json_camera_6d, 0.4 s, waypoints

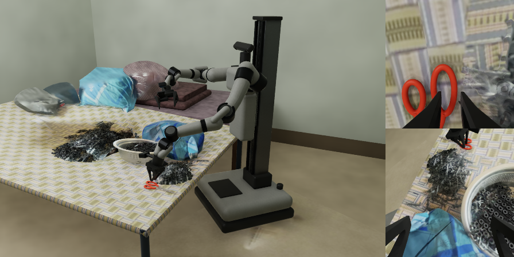R -152 -132 1988, 6 85 -53, -98 15 12, 89. L -198 249 1694, -27 88 39, 56 -18 81, 21. Camera 850, 0 -94 -34
{"right": {"position": [-0.152, -0.132, 1.988], "rotation": [-0.185, -0.511, -0.839, -0.981, 0.151, 0.124], "gripper": 0.089}, "left": {"position": [-0.198, 0.249, 1.694], "rotation": [-0.785, -0.433, 0.444, 0.559, -0.183, 0.809], "gripper": 0.021}}

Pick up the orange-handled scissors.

{"right": {"position": [-0.152, -0.132, 1.989], "rotation": [-0.185, -0.511, -0.839, -0.981, 0.152, 0.124], "gripper": 0.089}, "left": {"position": [-0.198, 0.258, 1.699], "rotation": [-0.786, -0.431, 0.444, 0.559, -0.187, 0.808], "gripper": 0.020}}
